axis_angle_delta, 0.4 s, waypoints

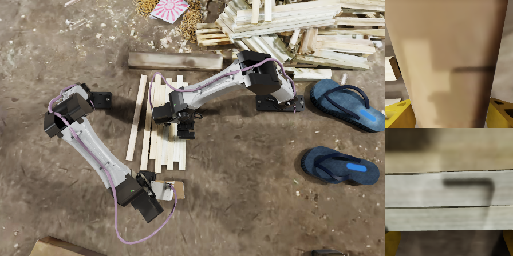R -90 -23 14, -1 -12 -99, 100 -2 -1, 94. L -346 124 49, -2 -2 -100, -100 10 2, 57. Camera -307 -29 873, 22 -1 -97, 1 -100 1

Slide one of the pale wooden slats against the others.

right position: 0.3 3.5 0.4; rotation: 1.00 -0.06 -0.01 6.3
left position: 0.9 0.0 -1.7; rotation: 0.29 -0.92 0.26 1.9; gripper: 1.7
